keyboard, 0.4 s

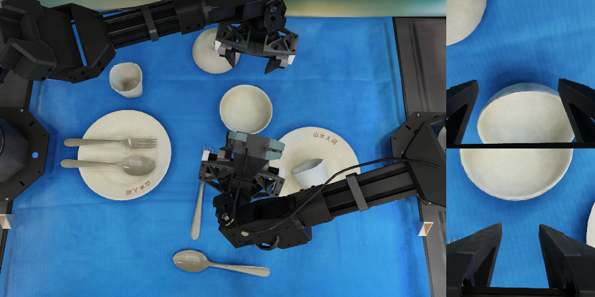R 51 603 142, 13 68 73, 98 4 -21, 30. L 72 592 332, 0 100 1, 98 0 -19, 66. Camera 678, 2 97 24, 100 -2 0

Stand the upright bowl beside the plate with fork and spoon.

R> d14 r6 w12 k7 e2 j6 L> a42 r29 w6 q2
